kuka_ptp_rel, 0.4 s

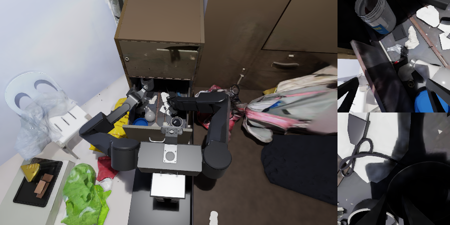R joints -76 12 115 -80 -98 -28 55, 443 -20 34, 0 2 -100, 66 -75 -1, 21. L joints 38 -46 -44 115 36 12 -81, 452 233 205, 58 -1 -82, -49 -80 -34, 99. Camera -197 -2 1278, 46 2 -89, 7 -100 1

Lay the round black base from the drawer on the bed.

R: PTP_REL {A1 -3.67, A2 -0.60, A3 -1.50, A4 -3.49, A5 -1.32, A6 -4.10, A7 3.21}
R: GRIP(0.0)
L: GRIP(98.9)
